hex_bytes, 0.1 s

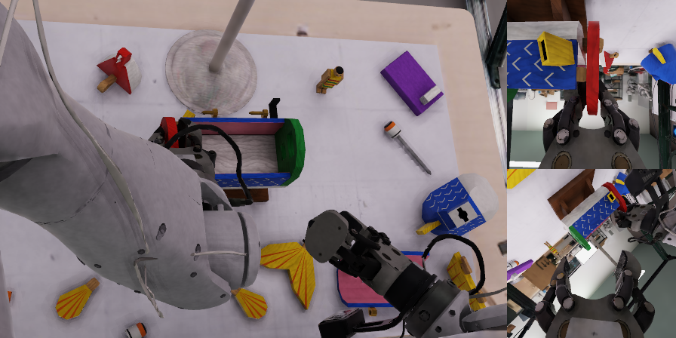R 288 687 149, -63 38 68, -70 -66 -27, 90. L 90 730 255, -5 72 70, -100 2 -8, 13. Camera 852, 26 92 28, 96 -27 0

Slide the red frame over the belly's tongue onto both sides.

80080080080080080040B7FB7F0804800800800FFF
